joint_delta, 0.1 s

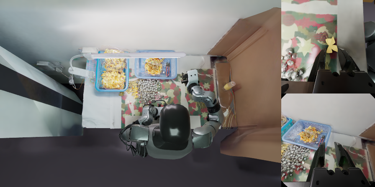R joints -49 -41 8 -25 91 64 -49, 353 -93 183, 82 26 -51, 30 -95 -1, 22. L joints -11 25 -43 -43 39 61 -69, 137 -2 15, 5 -61 -79, -100 -9 1, 28. Camera 2 133 1129, 22 2 -98, 8 -100 0

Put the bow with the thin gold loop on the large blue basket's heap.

R500500500500500500500499 L472539558391496573407493
